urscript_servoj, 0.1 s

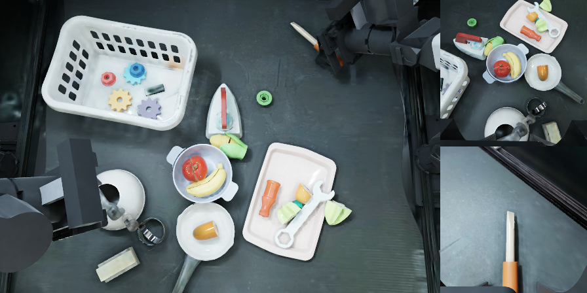R joints -50 83 32 2 -6 -6, 252 -261 13, 48 47 -74, 69 -72 -1, 64. L joints -30 75 75 -61 -21 -32, -85 183 200, 14 -56 -82, -97 -22 -1, 45. Camera -118 -10 718, 21 0 -98, -2 -100 -1
servoj([-0.8648, 1.4509, 0.5636, 0.0408, -0.1034, -0.1054]) # right
rq_move(33) # right
servoj([-0.5175, 1.3164, 1.3163, -1.0673, -0.3654, -0.5654]) # left
rq_move(99) # left

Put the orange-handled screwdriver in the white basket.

servoj([-0.8688, 1.4579, 0.5627, 0.0861, -0.1153, -0.1237]) # right
rq_move(31) # right
